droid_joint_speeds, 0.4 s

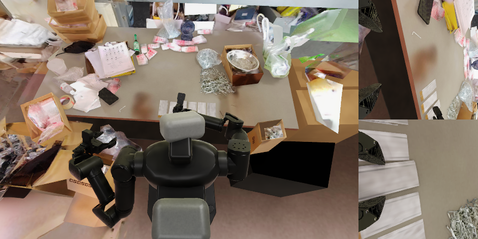R joints -53 -19 79 -92 -103 2 -83, 511 -15 15, 57 -15 -81, -24 -97 0, 60. L joints 33 8 60 -140 2 45 -77, 268 436 142, 75 -34 -58, -40 -92 2, 92. Camera -192 -2 1231, 46 1 -89, -1 -100 -1

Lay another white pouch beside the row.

[0.01, 0.01, 0.01, 0.03, 0.02, -0.02, 0.01, 0.20, 0.00, 0.00, 0.00, 0.00, 0.00, 0.00, 0.00, 0.00]
